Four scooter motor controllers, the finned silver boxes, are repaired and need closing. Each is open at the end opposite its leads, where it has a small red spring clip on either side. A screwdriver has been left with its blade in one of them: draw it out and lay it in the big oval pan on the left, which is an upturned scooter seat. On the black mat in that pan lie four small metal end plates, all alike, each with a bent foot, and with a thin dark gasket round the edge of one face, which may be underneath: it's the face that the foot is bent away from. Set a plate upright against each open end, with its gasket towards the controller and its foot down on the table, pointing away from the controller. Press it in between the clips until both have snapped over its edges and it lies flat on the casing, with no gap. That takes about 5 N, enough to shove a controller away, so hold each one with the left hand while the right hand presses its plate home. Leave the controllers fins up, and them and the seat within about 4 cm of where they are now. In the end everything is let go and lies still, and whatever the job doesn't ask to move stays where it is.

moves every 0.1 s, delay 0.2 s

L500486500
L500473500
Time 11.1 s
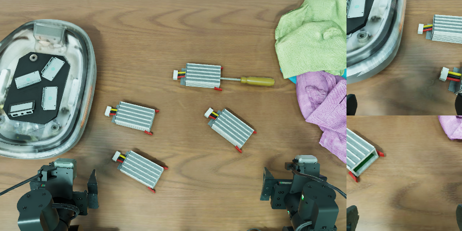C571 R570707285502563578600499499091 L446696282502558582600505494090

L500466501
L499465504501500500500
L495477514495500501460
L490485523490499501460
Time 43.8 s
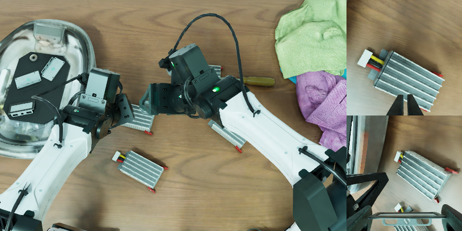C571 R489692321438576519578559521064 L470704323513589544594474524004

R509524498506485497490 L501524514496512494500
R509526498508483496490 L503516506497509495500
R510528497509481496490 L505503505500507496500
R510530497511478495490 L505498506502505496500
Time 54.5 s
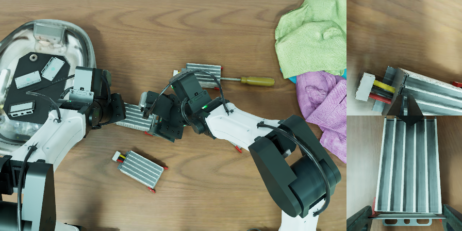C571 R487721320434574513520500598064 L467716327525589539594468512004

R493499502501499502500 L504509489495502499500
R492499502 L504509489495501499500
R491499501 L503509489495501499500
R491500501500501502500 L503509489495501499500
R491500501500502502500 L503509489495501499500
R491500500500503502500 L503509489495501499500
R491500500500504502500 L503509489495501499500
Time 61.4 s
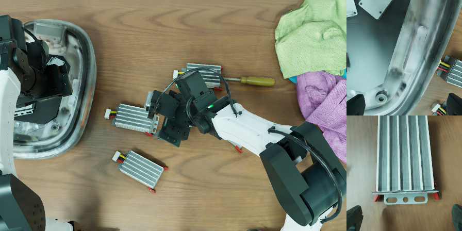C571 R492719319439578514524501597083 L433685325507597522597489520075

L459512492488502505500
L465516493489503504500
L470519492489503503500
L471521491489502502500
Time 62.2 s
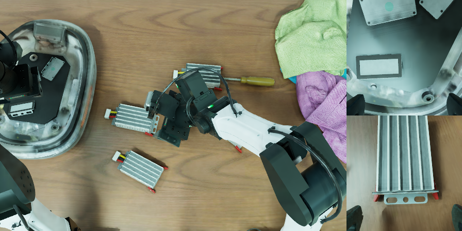C571 R492719319439578514524501597083 L415688325501600508598497518075

L485515491492500501500
L485515491492500500500
L485515491492500500500
L484516491492500500500
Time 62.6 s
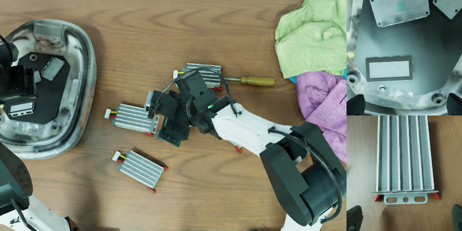C571 R492719319439578514524501597083 L412690325501600506598498517075

L487514491493500500500
L490513491493500500500
L492511491494500500500
L492511491494500500500
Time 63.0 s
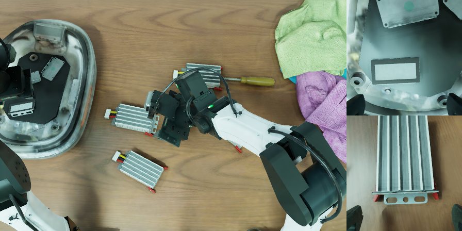C571 R492719319439578514524501597083 L410691325500600505598499517075

L492511491494500500500
L492511491494500500500
L494510493495500500500
L497507495496500500500
L499503497
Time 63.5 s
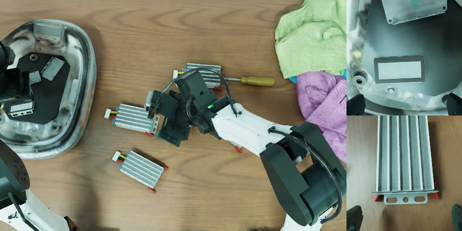C571 R492719319439578514524501597083 L408693323500600502598499517075

L500501499
L499500500
hold
hold
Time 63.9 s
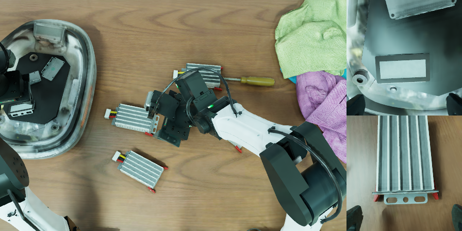C571 R492719319439578514524501597083 L408694322500600499599500517075

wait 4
L500506500501499500500
L500511500501498500500
L500517498
L501519496499497499500
L502518496499497499500
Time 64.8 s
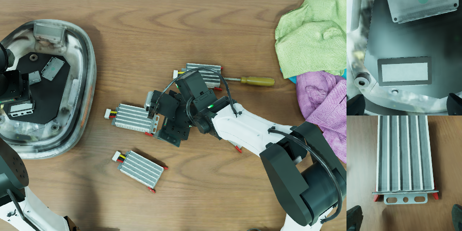C571 R492719319439578514524501597083 L407695323500600500598500517075

L502517496499497499500
L503516496498497499500
L503516495498497499500
L502514496499497499500
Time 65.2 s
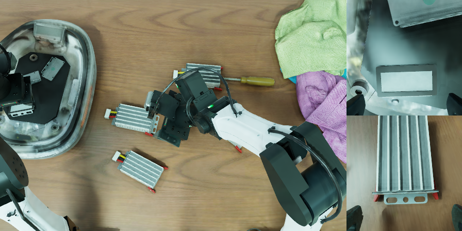C571 R492719319439578514524501597083 L407698323499600500598500518075

L503514495498498498500
L503513496
L503512496
L503510496
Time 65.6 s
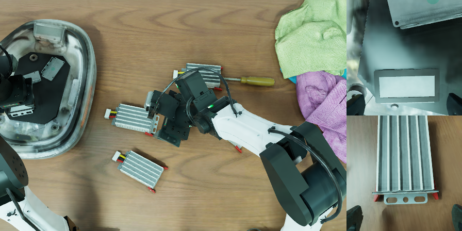C571 R492719319439578514524501597083 L407701323500600500598500519075

L503508496
L502508496
L502508496
L502508496
L502506496
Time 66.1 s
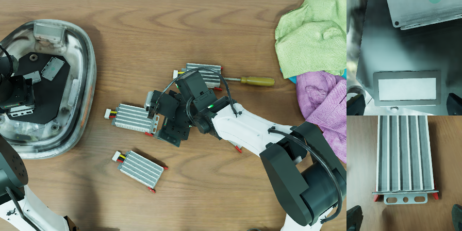C571 R492719319439578514524501597083 L407702323500600500598500519075

L502503498
hold
hold
hold
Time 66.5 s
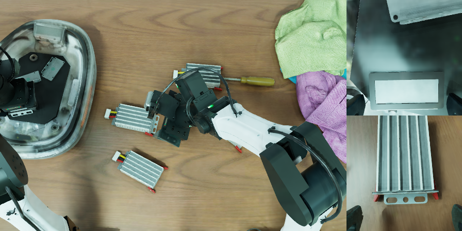C571 R492719319439578514524501597083 L407703322501600498598500520075

hold
L501501501
L501502501
L501504501
L502505501
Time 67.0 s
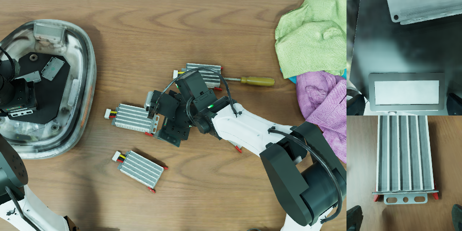C571 R492719319439578514524501597083 L407704322500600498598500520075

L502504500
L502503500
L502502500500500500495
L502501500500500500495
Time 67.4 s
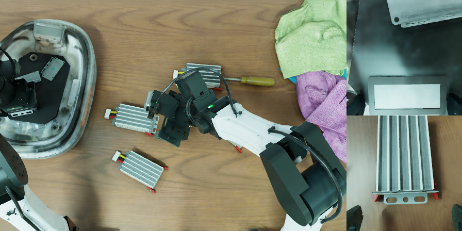C571 R492719319439578514524501597083 L407704322500600499598500521075

L503496500500501499490
L504492500500501499490
L503480501500501499490
L502469502501501499490
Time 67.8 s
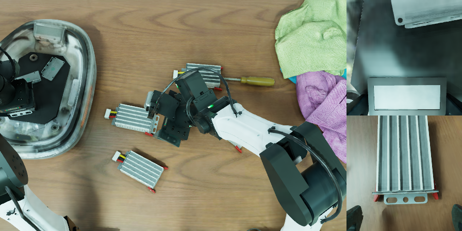C571 R492719319439578514524501597083 L406705322499600499598501521066

L500465507503501501495
L499467509505501501495
L500476507504501501495
L500482506504501501505
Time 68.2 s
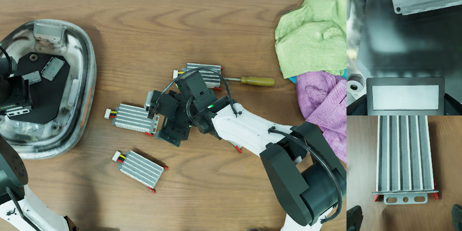C571 R492719319439578514524501597083 L407699321501600496598500521064

L500486505503501501500
L501486505503501501500
L500487505503501501500
L500487505503501501500
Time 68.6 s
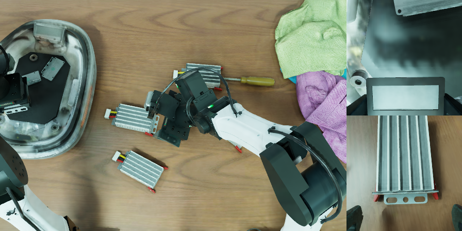C571 R492719319439578514524501597083 L407697321501600497598500521064

L501490504503501501500
L501493503
L502495501
L501495501
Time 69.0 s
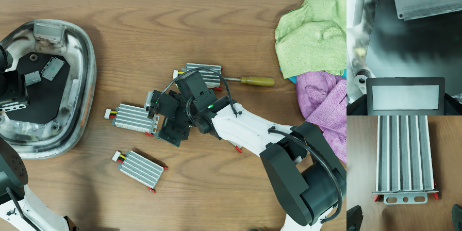C571 R492719319439578514524501597083 L407695322500600498598500521064

L501495500
L500496500
L500497500
hold
hold
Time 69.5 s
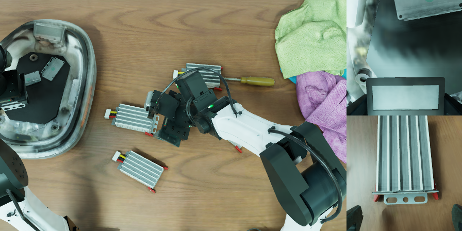C571 R492719319439578514524501597083 L407694322500600499598500521064

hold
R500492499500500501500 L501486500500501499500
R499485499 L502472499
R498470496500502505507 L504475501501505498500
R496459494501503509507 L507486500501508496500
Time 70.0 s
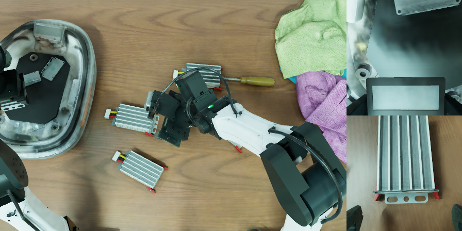C571 R493718318439578514524502597083 L407690322501600498598500521064

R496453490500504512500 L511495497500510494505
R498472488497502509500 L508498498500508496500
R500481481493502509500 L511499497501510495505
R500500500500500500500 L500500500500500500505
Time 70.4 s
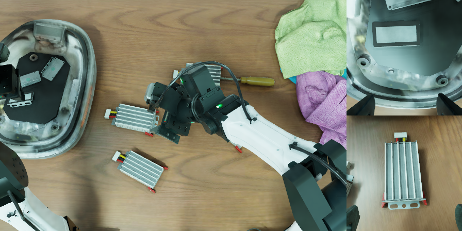C571 R491703319432571520527497596089 L409685321504600499599496516056

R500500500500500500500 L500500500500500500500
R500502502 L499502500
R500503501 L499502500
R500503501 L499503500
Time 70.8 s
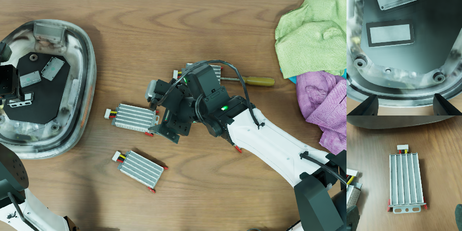C571 R491699318430568521527499596089 L410684321506600500599494512050

R499503501 L499503500
R500503501 L499503500
R500503501 L499503500
R500503501 L499503500
R500503501 L499503500
R500503501 L499503500
R499503501 L496510506499498501525
R500503501 L493516511499497502525
R500503500 L492518511498497502513
R500504500 L492519512497497502500
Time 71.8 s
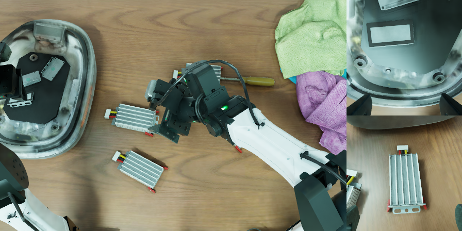C571 R491698318430568521527498596089 L410684321505600500599495514068

R500503500 L493517512498498503500
R500502500 L493515512499498503500
L495514510499498502500
L497513510
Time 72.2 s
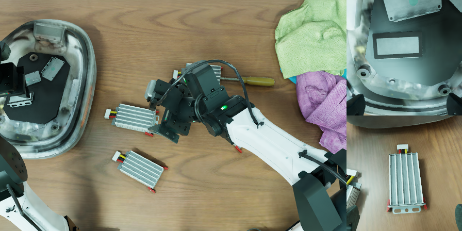C571 R490699318430568521527499596089 L408688324504600499598497517075

L497513510498499502500
L497513510
L497513510
L498511508
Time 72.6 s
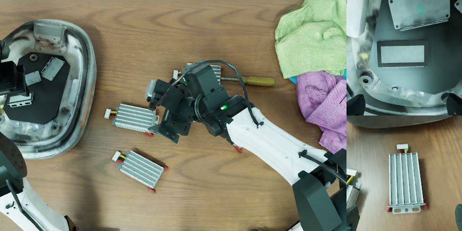C571 R491699318430568521527499596089 L406690326502600499598498519075

L499509507499500502500
L499507506
L500507505
L500507505
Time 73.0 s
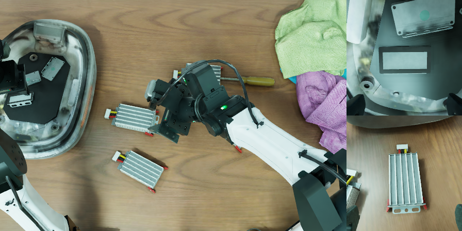C571 R490699319430568521527499596089 L406692327501600498598499520075

L500507504
L500506503
L500504502
hold
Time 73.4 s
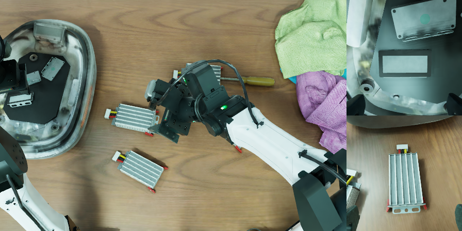C571 R490699319430568521527499596089 L406693328500600498598500520075

hold
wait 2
L500505501
L500511501501500499500
L500516500
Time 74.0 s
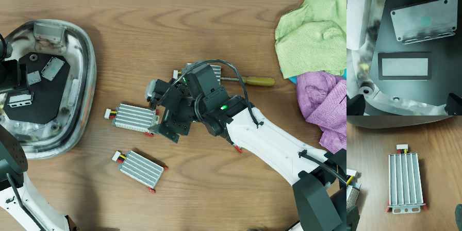C571 R490699319430568521527499596089 L406693328500600498598501520075

L503521495498501498500
L504520492497501497500
L504518491497501497500
L503516492497500497500
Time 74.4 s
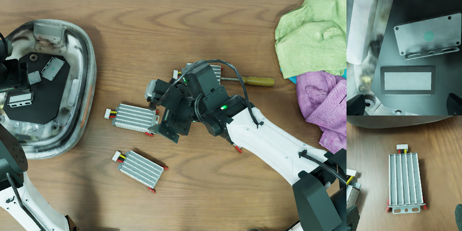C571 R490699319430568521527499596089 L405697331498600501598501520075

L503516493497500498500
L504513493497500498500
L504514492497501497500
L504514492497501497500
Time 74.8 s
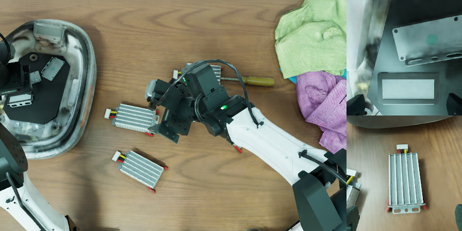C571 R490699319430568521527499596089 L404699331498600501598501519075

L504513492497501497500
L504510491497500497500
L504509492497500497500
L504508492497500498500
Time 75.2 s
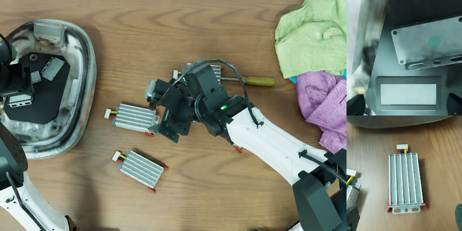C571 R490699319430568521527499596089 L405701331498600501598501519075

L504508492498500498500
L504508492498501498500
L503504494
L501499498
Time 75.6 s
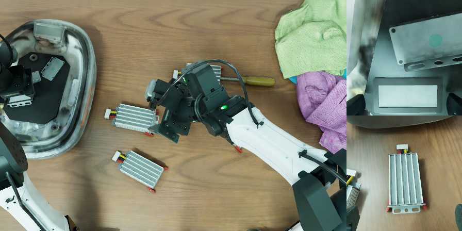C571 R490699319430568521527499596089 L405703330499600499598501519075

hold
hold
hold
hold
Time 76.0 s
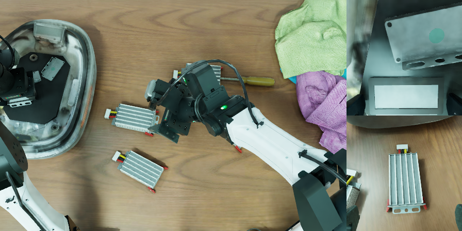C571 R490699319430568521527499596089 L405704329500600498598500519075

L500498500
L500498500
L500498500
L500498500
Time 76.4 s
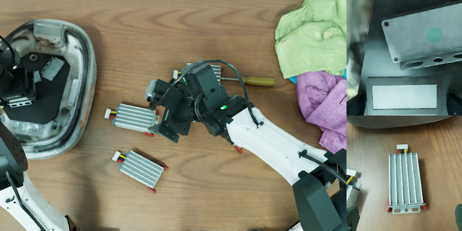C571 R490699319430568521527499596089 L406704329500600498598500519075

L500498500
L500498499
L499499499
L499500499
L499501499
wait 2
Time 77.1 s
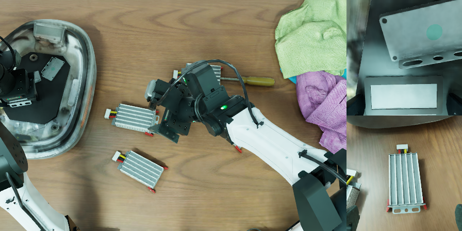C571 R490699319430568521527499596089 L406704328500600498598500518075

L500500500500500500495
L500499500500500500495
L500495500500500500490
L500490500500500500490
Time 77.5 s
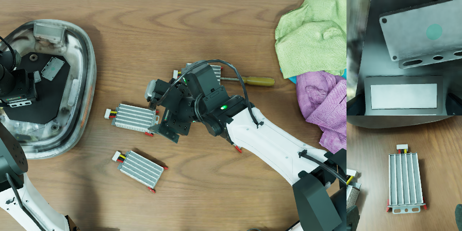C571 R490699319430568521527499596089 L406704328500600499598500518072

L500479501500500500490
L499468503501500500490
L496465508503500501495
L496469508503500501495
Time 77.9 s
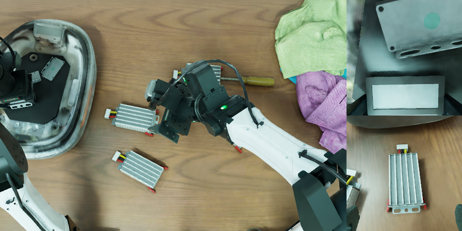C571 R490699319430568521527499596089 L407702327501600496598499518064

L497480506503500501495
L497489505502500501505
L498494503
L498494504
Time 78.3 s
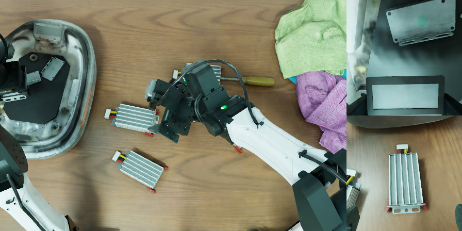C571 R490699319430568521527499596089 L406695328501600498598499518064

L498494503
L498494504
L498496503
L498498502
hold
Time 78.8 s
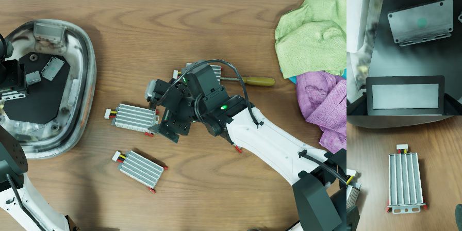C571 R490699319430568521527499596089 L406693329501600499598500518064

L499502500
L500503499
L500503499
L500503499
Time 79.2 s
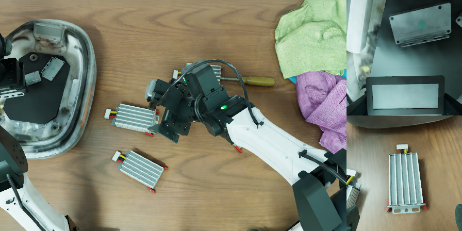C571 R490699319430568521527499596089 L406692329500600500598500518064

L500503499
L500503499
L500502499
L500503499
R500487499 L501489499
R500474498500500501500 L501475499
R498465494501501508500 L506474499501505497500
R496459490502503515500 L511482499503510495500
R496467478499503521500 L521493493502516490500
R499485464493502524500 L527494489503520488500
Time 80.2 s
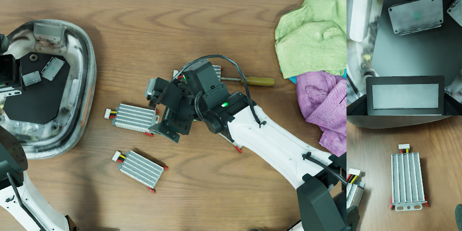C571 R490694318429568521528499596089 L407686328502600497599498516064

R501502456488499524500 L533494485504523485500
R501506454485497524500 L536491483505524484500
R500503452483495524500 L537488483507525484500
R500502450483493524500 L538489483508525484500
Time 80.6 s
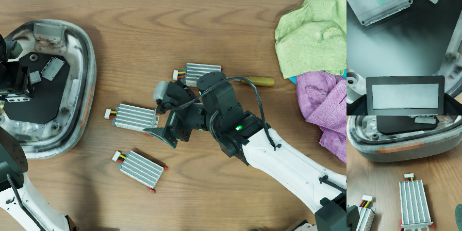C571 R489687313415545526530502595089 L413688324514599494599485499064

R500505448482489523500 L538490483509525483500
R499510446481486521500 L540491483510525483500
R499517449480485516500 L541490484512525483500
R500524451478484511500 L543490484513524482500
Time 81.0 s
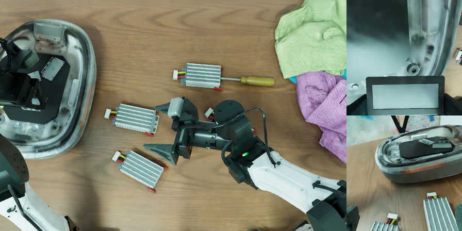C571 R488683303404518520522513597089 L422687318529595493593470477064

R501520461481487506500 L543489484514524482500
R501516470484490502500 L543490484514523482500
R502511478488493499500 L543490484515523481500
R502509483492495499500 L543491483515522481500
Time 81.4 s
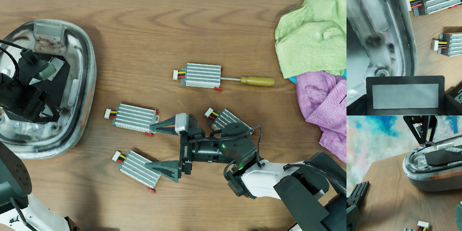C571 R487686293400504507507525596089 L432686312543590492579458455064

R502508485494496499500 L543491483516521480500
R502509486495497498500 L543490483516521480500
R502508487495497498500 L543489483517520479500
R503508487496498498500 L544490482518519479500
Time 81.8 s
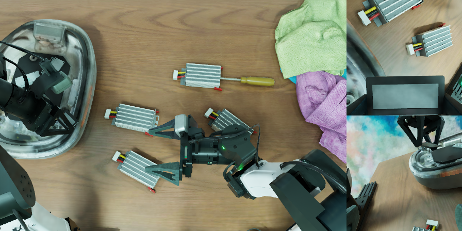C571 R486686291400503504504530595089 L442686306557582490559451436064

R502506490497498499500 L545490481518518478500
R501502494 L545489481518517477500
R500499497 L544498482515515478500
L542506483511513480500
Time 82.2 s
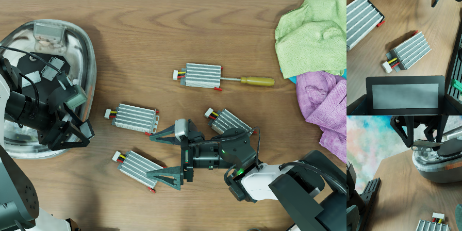C571 R487688288400505502503534594089 L454686299570570487536450421064

L533507487509509484500
L529506490510507485500
L527505491511505486500
L527504490511505486500
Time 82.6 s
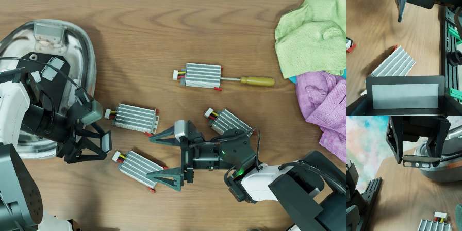C571 R487689288400505501503534594089 L464689293579558482516452414064

L524502491510504488500
L518498494508502490500
L516495495508502491500
L515494495508501492500
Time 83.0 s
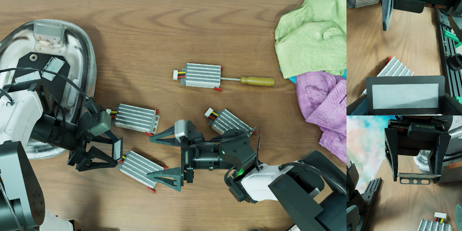C571 R487688288400505501503534594089 L470692290584551481507456410064

L515495495508502493500
L514494495507501493500
L514494495507501493500
L513494495507501493500
